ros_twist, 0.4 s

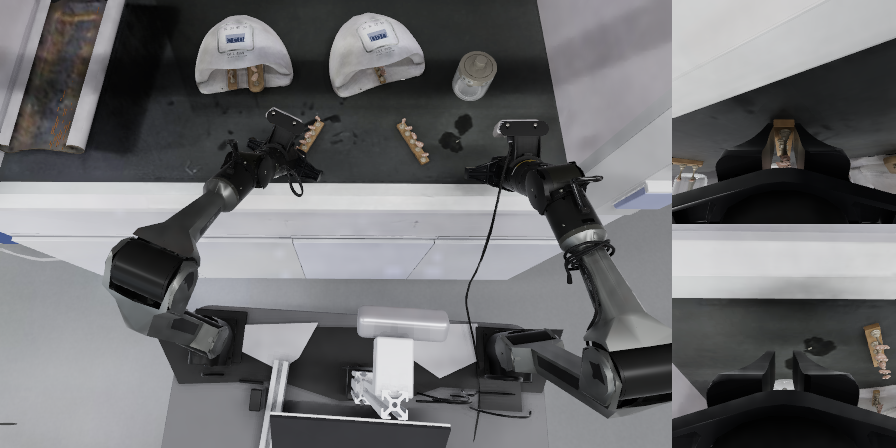R 331 -249 97, 53 3 -85, -6 100 1, 14. L 382 147 18, 55 -26 -80, 43 90 0, 18. Camera -44 40 852, 31 2 -95, 5 -100 0

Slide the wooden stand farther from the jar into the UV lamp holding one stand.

right_twist: {linear: {x: 0.000, y: 0.000, z: 0.000}, angular: {x: 0.00, y: 0.00, z: 0.00}}
right_gripper: {position: 0.014}
left_twist: {linear: {x: 0.010, y: -0.058, z: 0.013}, angular: {x: -0.02, y: 0.01, z: 0.25}}
left_gripper: {position: 0.004}
